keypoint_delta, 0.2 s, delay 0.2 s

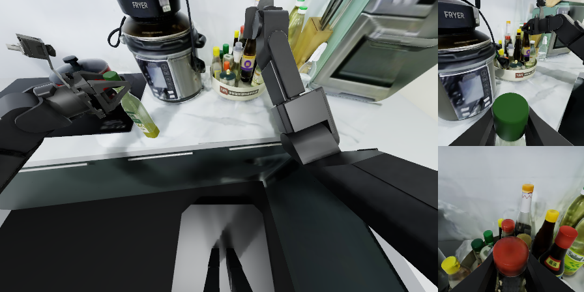R 123 148 579, -5 19 98, 100 0 5, 29. L -246 192 297, 68 10 73, 73 0 -68, 28. Base. Camera 424, 0 87 50, 100 0 0

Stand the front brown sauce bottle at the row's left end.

R501488498528492502470492499 L500500500480500519521500481 B500500500
